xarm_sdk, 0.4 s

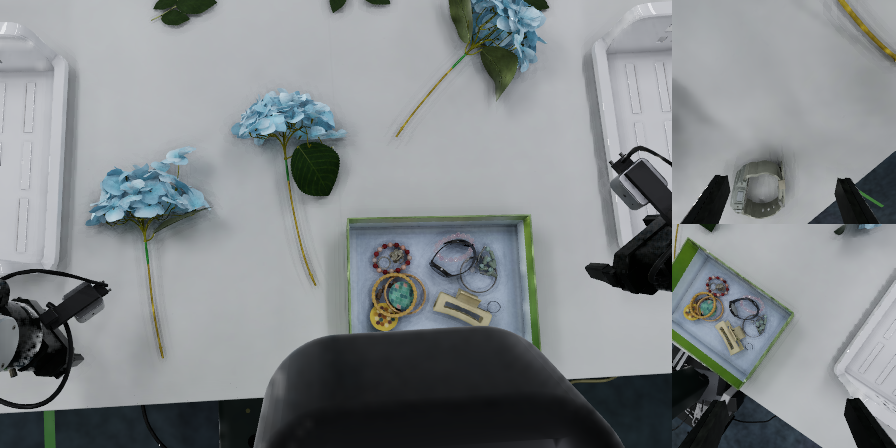R 261 -339 266, 22 24 -95, 57 -82 -7, 87. L 204 421 63, 0 -7 -100, -78 -62 4, 79. Camera 166 13 1055, 18 -1 -98, -6 -100 0
right.set_servo_cartesian([261.4, -338.9, 265.6, -175.8, -18.5, 33.7])
right.set_gripper_position(845)
left.set_servo_cartesian([204.3, 420.6, 63.4, 177.7, -3.1, -51.5])
left.set_gripper_position(765)

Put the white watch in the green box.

right.set_servo_cartesian([261.5, -338.9, 265.7, -175.8, -18.5, 33.7])
right.set_gripper_position(850)
left.set_servo_cartesian([187.8, 475.2, 68.0, 179.7, -0.1, -48.4])
left.set_gripper_position(759)
